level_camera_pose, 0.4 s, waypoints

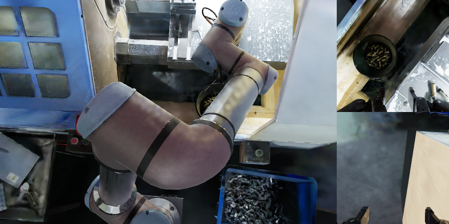R 760 616 178, 3 88 48, -100 1 5, 87. L 149 992 421, 4 100 -1, -55 3 84, 40. Camera 1351, -5 97 22, 100 5 0
R690654295503588548400501505087 L537748355504600499445503584040

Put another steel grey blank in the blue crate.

L536747376507600499455504589040
